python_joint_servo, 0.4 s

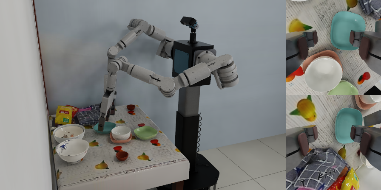R joints 24 105 92 56 -146 -46 29, 609 -82 84, 17 40 -90, 57 71 42, 101. L joints -155 -101 135 -51 -45 89 -14, 687 77 84, 12 -30 -95, -54 -82 19, 101. Camera 993 1673 881, -32 -88 -34, -94 35 0
right.servo_j([0.424, 1.836, 1.607, 0.981, -2.541, -0.799, 0.502])
right.gripper.move(0.101)
left.servo_j([-2.701, -1.758, 2.352, -0.886, -0.788, 1.554, -0.240])
left.gripper.move(0.101)

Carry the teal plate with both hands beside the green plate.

right.servo_j([0.399, 1.851, 1.603, 0.957, -2.540, -0.793, 0.515])
left.servo_j([-2.732, -1.780, 2.340, -0.781, -0.795, 1.510, -0.180])
